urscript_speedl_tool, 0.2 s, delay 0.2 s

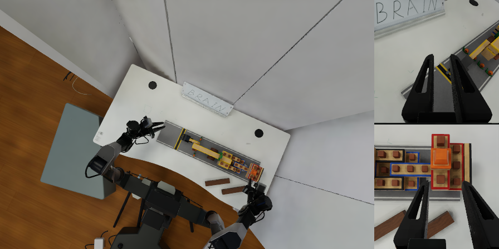R 385 1239 -202, 29 71 64, 91 0 -41, 42. L -141 1216 125, 90 31 29, 37 -24 -90, 22. Camera 1430, 0 99 11, 100 0 0

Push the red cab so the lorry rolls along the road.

halt
